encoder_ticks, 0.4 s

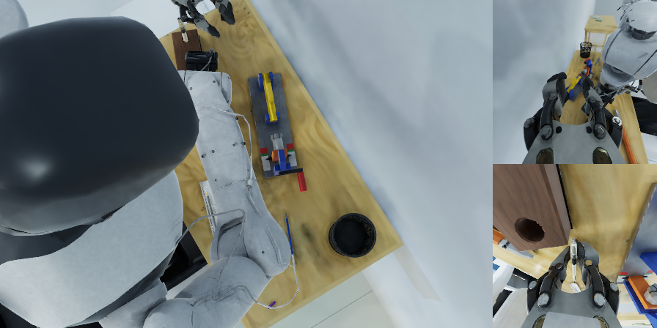R joints -44 -96 5 -70 -51 20 79, 252 128 12, 3 6 -100, 86 -51 0, 14. L joints 8 -18 33 -92 52 -30 52, 345 213 239, 23 -96 -18, -97 -24 0, 28. Camera 155 -197 1359, 8 14 -99, 86 -51 0
1545,954,2105,1255,1464,2273,2952,14,2134,1843,2423,1001,2644,1702,2642,28

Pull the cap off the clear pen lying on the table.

1558,1048,2113,1058,1438,2334,2976,0,2134,1843,2423,1001,2644,1702,2642,28
